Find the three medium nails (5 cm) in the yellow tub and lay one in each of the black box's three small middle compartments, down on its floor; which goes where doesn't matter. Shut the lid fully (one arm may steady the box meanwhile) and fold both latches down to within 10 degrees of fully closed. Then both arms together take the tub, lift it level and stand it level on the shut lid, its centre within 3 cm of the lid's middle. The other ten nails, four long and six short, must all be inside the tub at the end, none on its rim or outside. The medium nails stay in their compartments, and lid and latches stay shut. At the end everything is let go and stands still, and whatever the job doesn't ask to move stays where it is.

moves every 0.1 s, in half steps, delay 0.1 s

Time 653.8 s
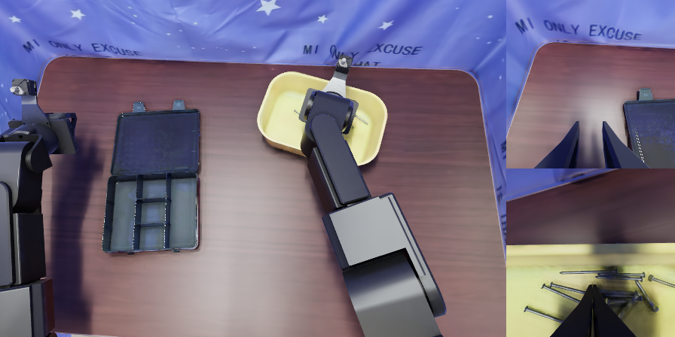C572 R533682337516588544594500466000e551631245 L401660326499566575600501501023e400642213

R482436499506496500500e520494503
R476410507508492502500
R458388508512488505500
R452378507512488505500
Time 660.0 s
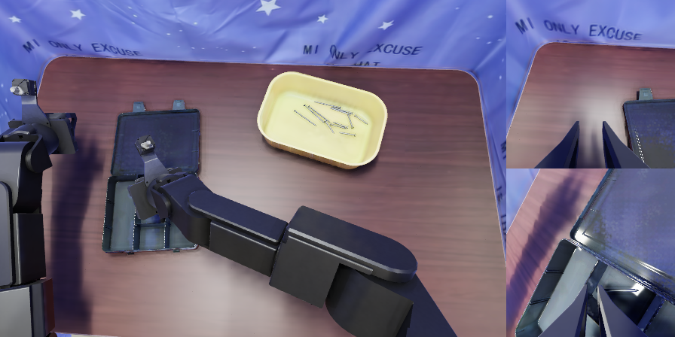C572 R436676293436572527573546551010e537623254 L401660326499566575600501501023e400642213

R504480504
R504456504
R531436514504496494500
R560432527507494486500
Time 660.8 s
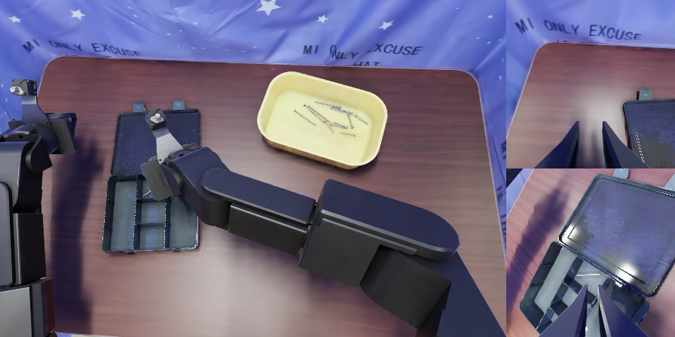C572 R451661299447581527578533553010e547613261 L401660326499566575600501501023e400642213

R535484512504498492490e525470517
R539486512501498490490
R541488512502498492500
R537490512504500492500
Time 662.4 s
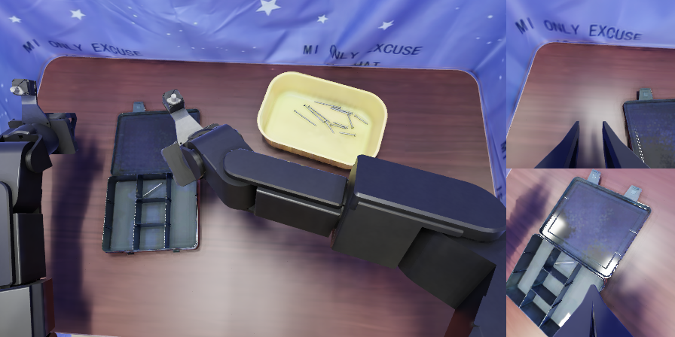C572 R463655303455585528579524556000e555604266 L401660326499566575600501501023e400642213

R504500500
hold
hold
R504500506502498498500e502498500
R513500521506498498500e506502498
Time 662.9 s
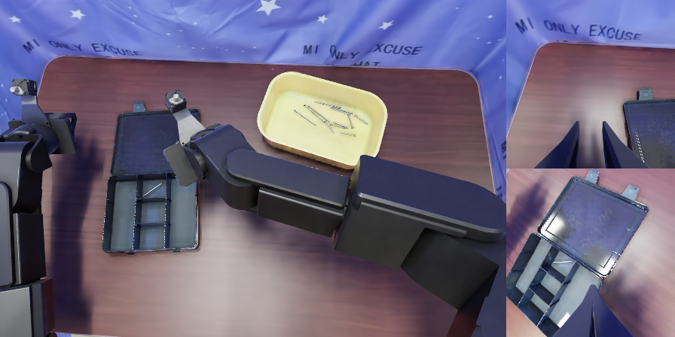C572 R463655303455585528579523557000e556604265 L401660326499566575600501501023e400642213

R527500545512500495500e514506495
R546504567516502493500e520510491
R567510584516504491500e525516487
R591524589515506483500e531520480
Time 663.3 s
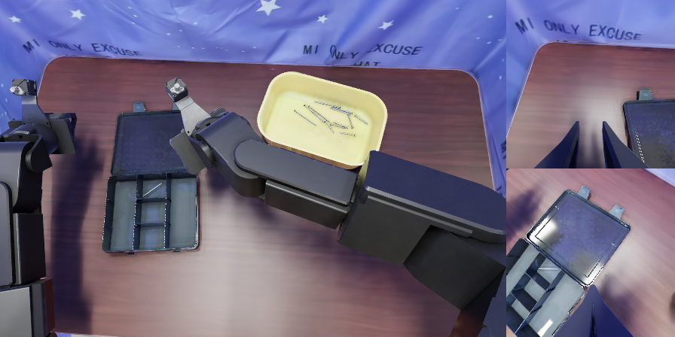C572 R469652314458582538576509564000e559604264 L401660326499566575600501501023e400642213

R609540586515506477500e533526476
R627554575510506471500e534530472
R646562568506506466500e534530472
R662568557502506462500e536528470
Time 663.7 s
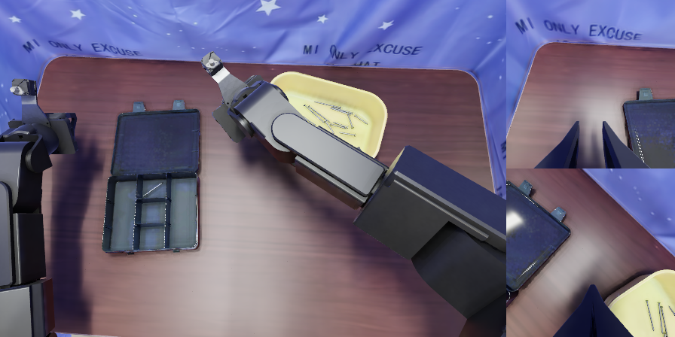C572 R491657331476583549573483566000e565607261 L401660326499566575600501501023e400642213

R673574542496508458500e534526470
R676580524489510457500e532526470
R673580508485510457500e528526470
R662578491482508459500e526524470
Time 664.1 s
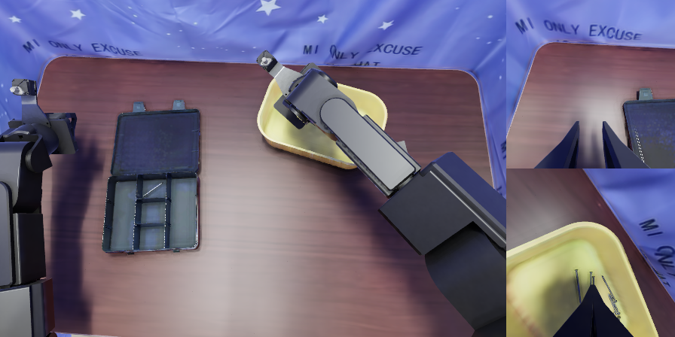C572 R525667339506587549563459566000e572610257 L401660326499566575600501501023e400642213

R647570478480508465500e524522473
R625562473480508473500e521518477
R593550473485508481500e515516481
R557538475489508489500e507514486
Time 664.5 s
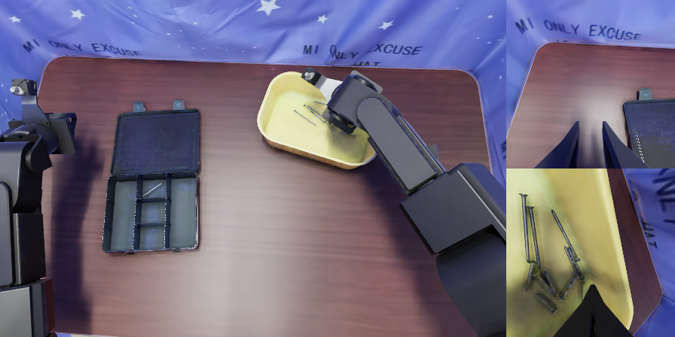C572 R550675338527587541554451568000e576612254 L401660326499566575600501501023e400642213

R521530479492504498500e503512490
R507526484494502502500
R505522486
R505522486
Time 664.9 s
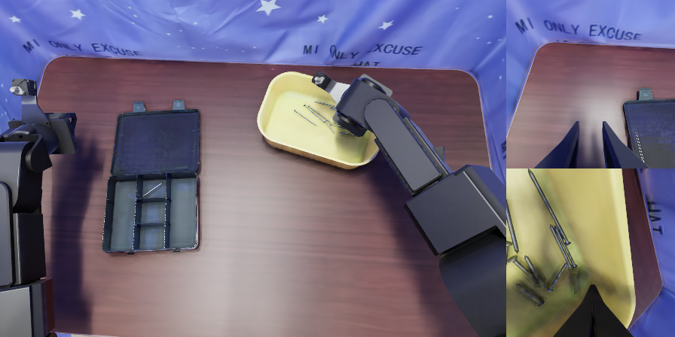C572 R552676337529587539554451569000e577612253 L401660326499566575600501501023e400642213

R505522486
R505522486
R503518488
R502510492
hold
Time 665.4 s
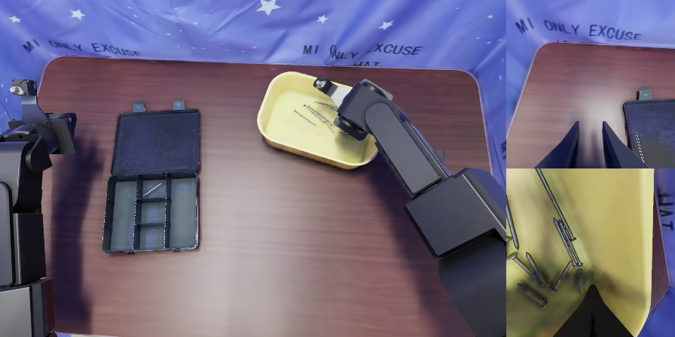C572 R553679335529588537555453569000e577613252 L401660326499566575600501501023e400642213

hold
hold
R500502504500502500500
R502504508
R501508510500502498500
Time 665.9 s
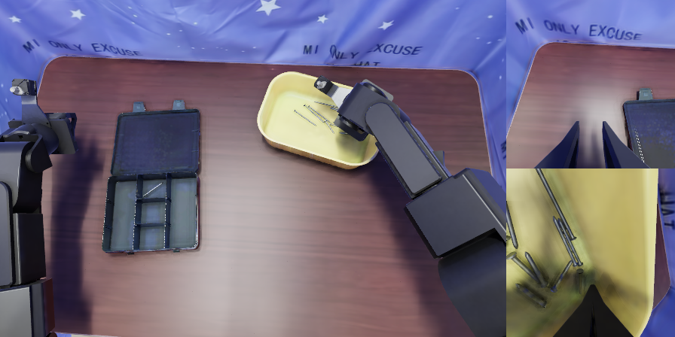C572 R554680335530588536556453569000e576613252 L401660326499566575600501501023e400642213

R497504512502502498500
R487502511
R482502509
R486498509
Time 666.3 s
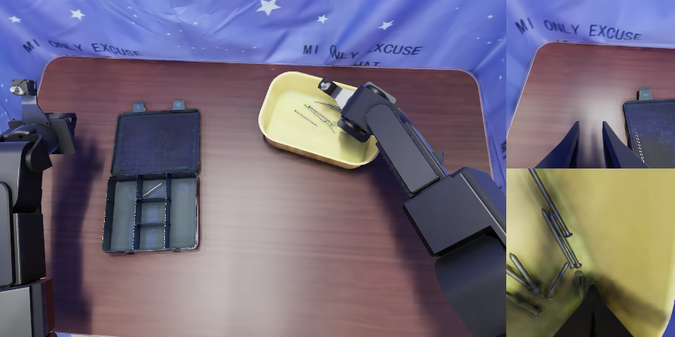C572 R555682335531588536557453567000e576613252 L401660326499566575600501501023e400642213

R486496507
R486496507
R486496509
R486498509
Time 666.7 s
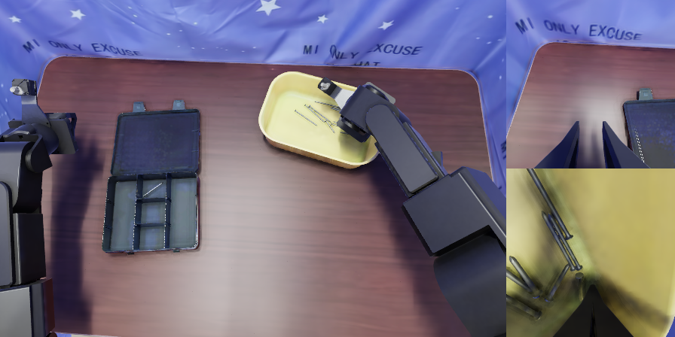C572 R555682335530588536557453567000e575613253 L401660326499566575600501501023e400642213

R488500507
R488502503
R490504503
R488506501498498498500
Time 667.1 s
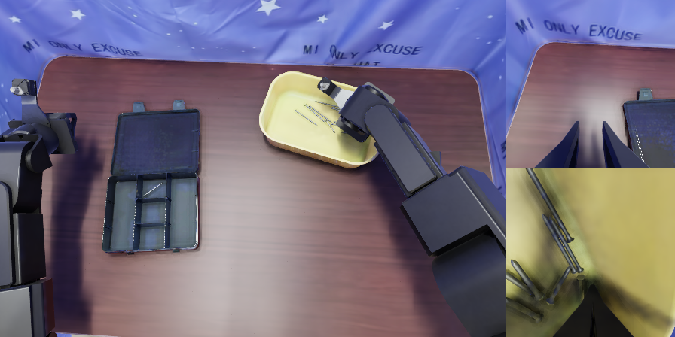C572 R555682336530588537557452567000e575614253 L401660326499566575600501501023e400642213

R486508499
R488506499
R490504501
R490502501
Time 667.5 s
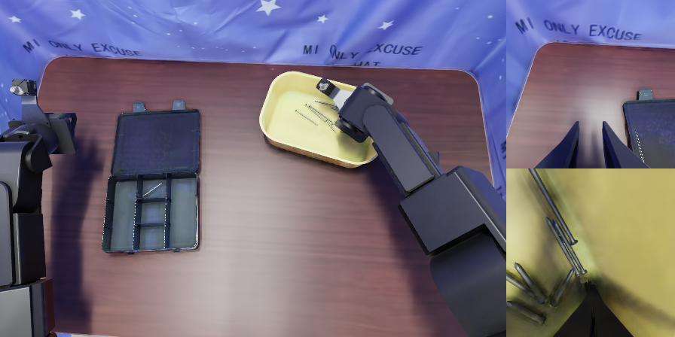C572 R554683336530588536557453567000e574614253 L401660326499566575600501501023e400642213

R490502501
R490502501
R490502501
R490502501
R490502501
R490502501
R492502500
R490502501
R492502500
R490500499
R488498499
R486498499500498502500
R484498497
R484498497
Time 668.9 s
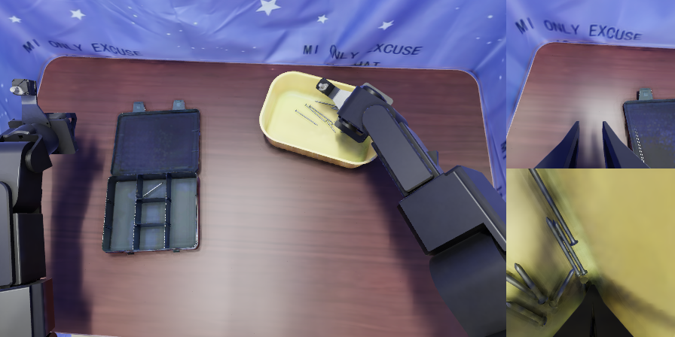C572 R555683336531588536557453567000e574614253 L401660326499566575600501501023e400642213

R486498495
R484498493
R484498495
R488498495
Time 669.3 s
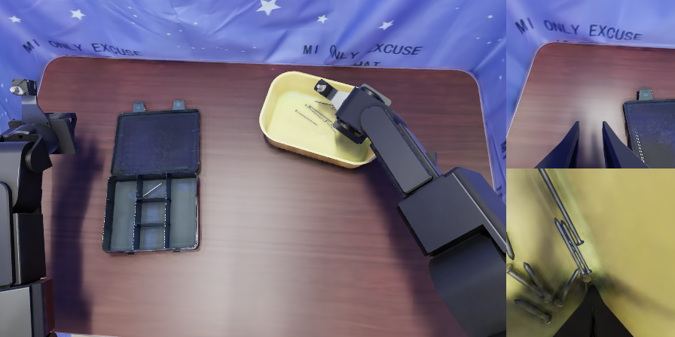C572 R553683335531588535557453568000e574614253 L401660326499566575600501501023e400642213

R488498495
R488498493
R488498493
R488498493
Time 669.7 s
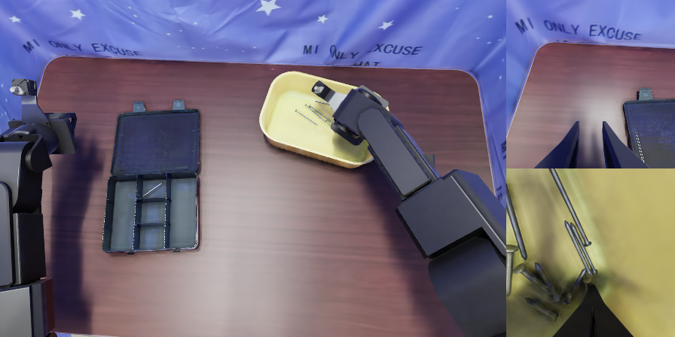C572 R552683334531588535556453568000e574615252 L401660326499566575600501501023e400642213

R490498495
R492498494
R492498492
R494498494
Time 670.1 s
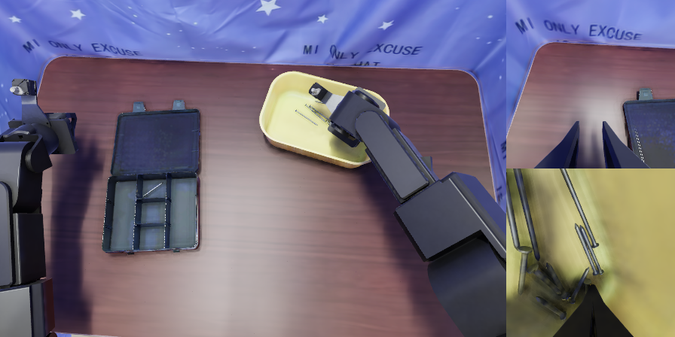C572 R550683333531588536556453568000e574615252 L401660326499566575600501501023e400642213

R496498496
R500490500
R500482500
R502464504
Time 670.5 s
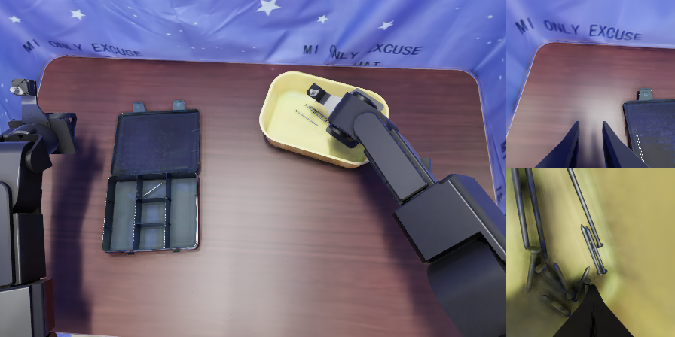C572 R549682332531589535556454568000e574616251 L401660326499566575600501501023e400642213

R504448508
R505456512521542519516
R503470514536584536516
R488498495533590544513
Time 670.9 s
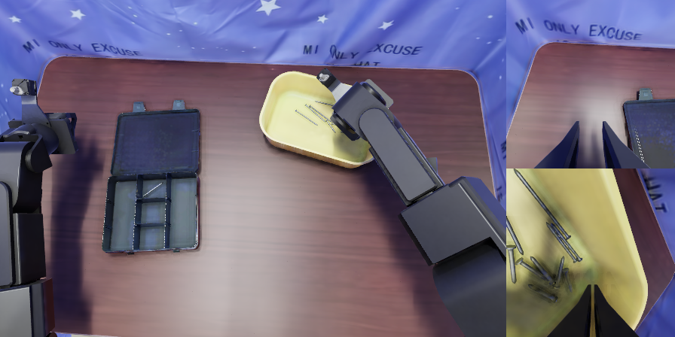C572 R555674335534587537579453538013e573619249 L401660326499566575600501501023e400642213

R467514488531588546500
R470500498533590544500
R482492505535592544500
R480500507528550530500
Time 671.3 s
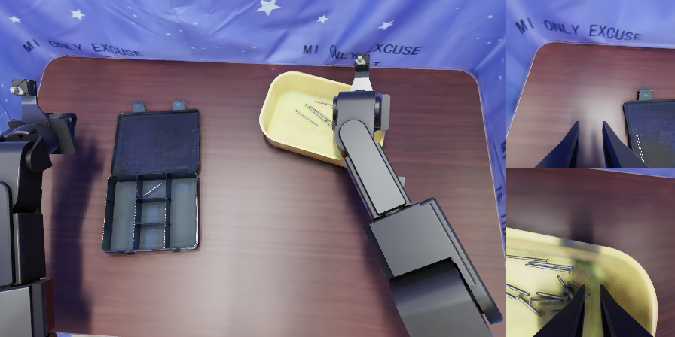C572 R551675334531587538593481467015e564629243 L401660326499566575600501501023e400642213

R476516499517508517500
R484520493513496511500
R494506494508498508500
R492490506512500507500
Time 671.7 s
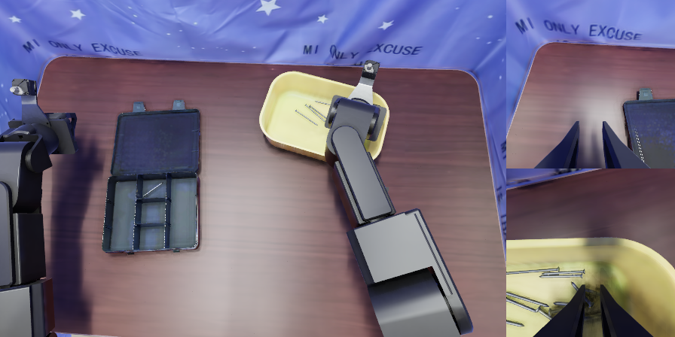C572 R548680333526586544593490464015e559634240 L401660326499566575600501501023e400642213

R489486515519498509500
R484494507519496511500
R486500501513498509500
R492498498506500506500
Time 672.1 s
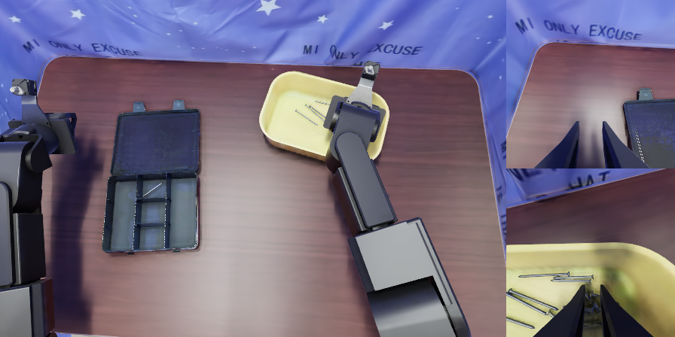C572 R546679334521582553594498466015e559635238 L401660326499566575600501501023e400642213

R494490504
R492490504
R494492502
R494492502
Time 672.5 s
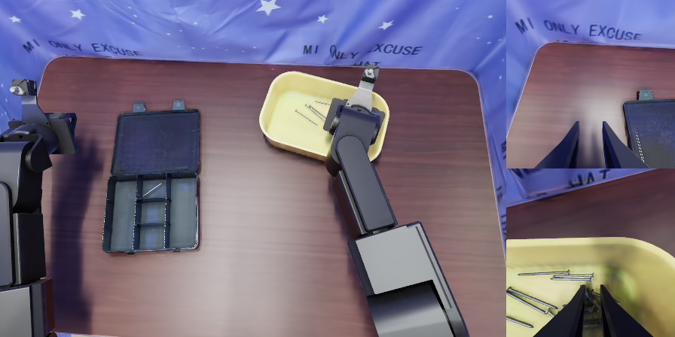C572 R546679335521581554594499466015e559636237 L401660326499566575600501501023e400642213

R494494500
R496498500
hold
hold
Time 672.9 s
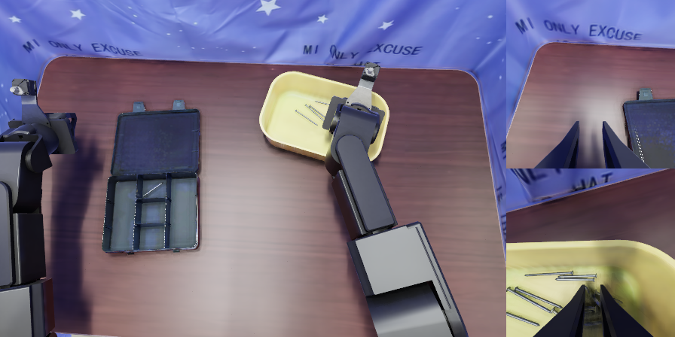C572 R546678335520581555594500466015e558636237 L401660326499566575600501501023e400642213

hold
R500500508
R503500516
R503498520
R507498518
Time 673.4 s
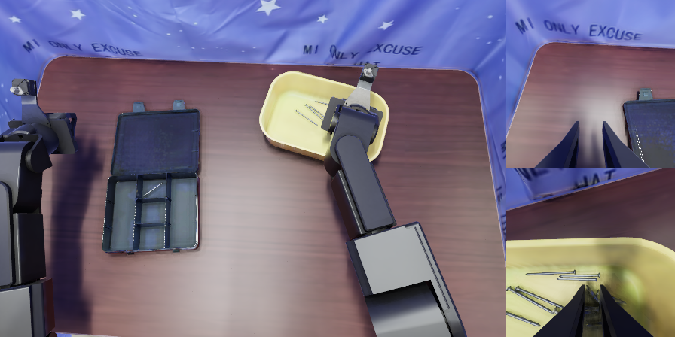C572 R545680335519582555594501466015e558636237 L401660326499566575600501501023e400642213

R509490520
R509492518
R509494516
R509494516
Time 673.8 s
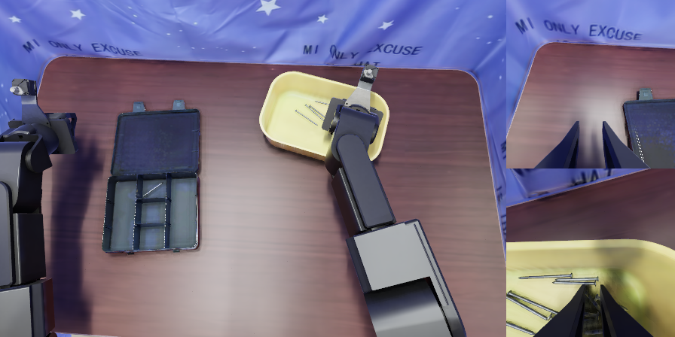C572 R546681336519582555594501466015e558636237 L401660326499566575600501501023e400642213

R507492518
R507492516
R505492512
R505490510
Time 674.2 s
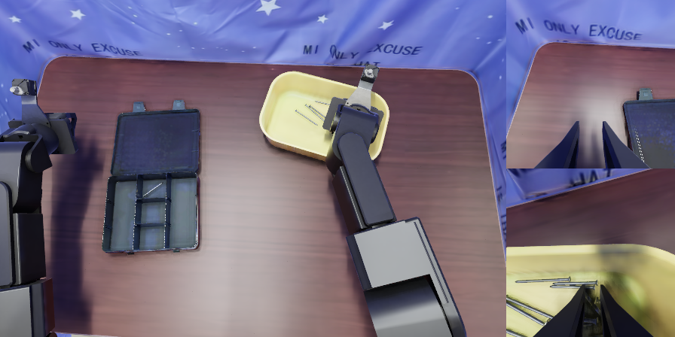C572 R546682337519581555594501466015e557635238 L401660326499566575600501501023e400642213

R505490510
R505490510
R505490512
R505490510
R502492506
R500496504
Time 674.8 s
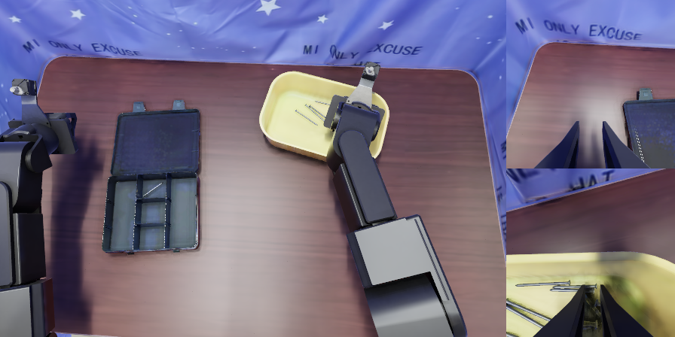C572 R547681338520581555594501466015e558635239 L401660326499566575600501501023e400642213

R500496502
R502498502
R500498502
R500498502
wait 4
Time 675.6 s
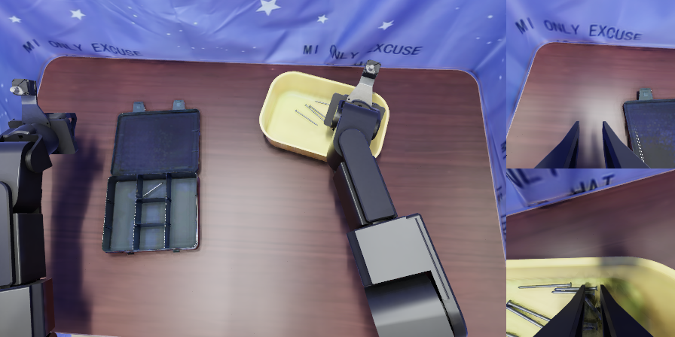C572 R547680338520581555594501465015e557635239 L401660326499566575600501501023e400642213

R498506494
R497510488498502498500
R495508488
R492506492
R494508496
R498510496
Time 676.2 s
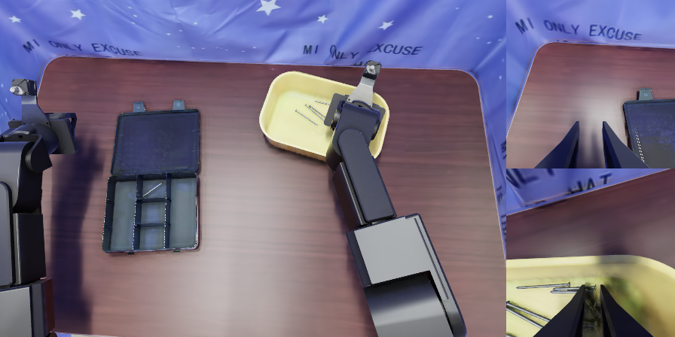C572 R547680338521581555593501464015e557635239 L401660326499566575600501501023e400642213

R498512494
R498510496
R498512494
R498514492
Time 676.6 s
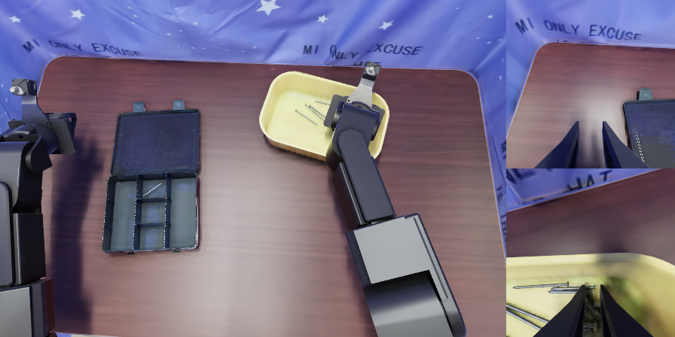C572 R547681338521581555593500465015e557635239 L401660326499566575600501501023e400642213

R497516490
R497516488
R497516488498500500494
R497516488498500500494
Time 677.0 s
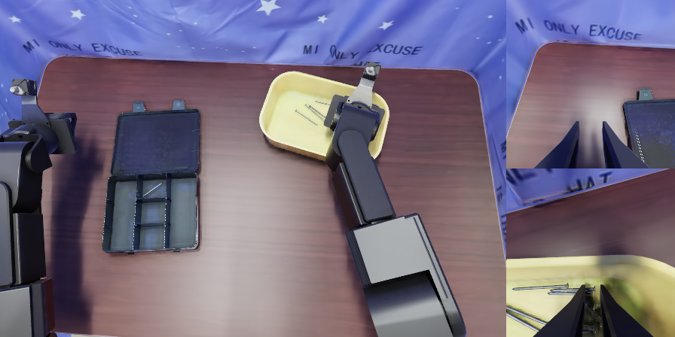C572 R547681338521580556594500465013e557635239 L401660326499566575600501501023e400642213

R497516486498500502495
R497516486
R497516486
R497516486
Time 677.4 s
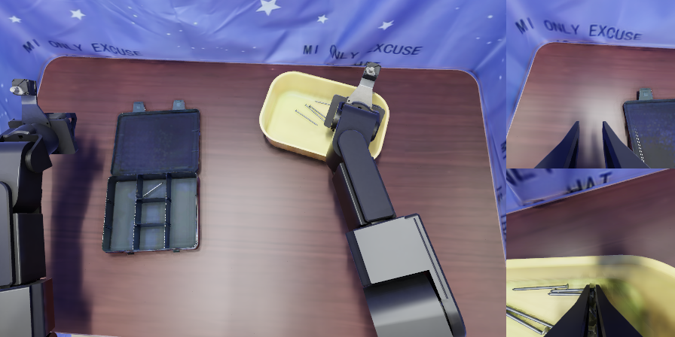C572 R547681338521580556594500465006e557635239 L401660326499566575600501501023e400642213

R497514488496500500494
R497514490496500500494
R499514490
R499512490
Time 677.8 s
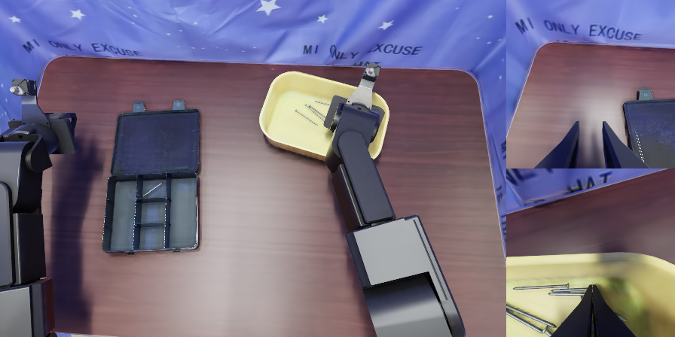C572 R547681338521580556594501465000e557635238 L401660326499566575600501501023e400642213

R500512492
R500512492
R500486496
R500460500500500498500
R494434502506496496500
R486412505508492496500
